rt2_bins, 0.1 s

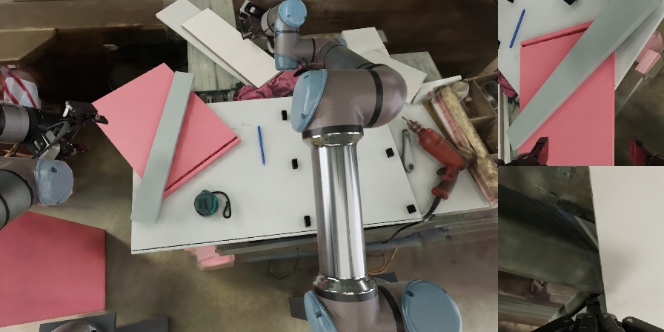R 979 -161 14, 61 32 -72, -46 89 0, 0. L 486 293 144, 33 -48 -82, -46 67 -58, 87. Camera 70 8 772, 42 -12 -90, -13 -99 7

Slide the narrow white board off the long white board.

0 125 131 128 128 128 128 255 128 128 128 128 128 128 1
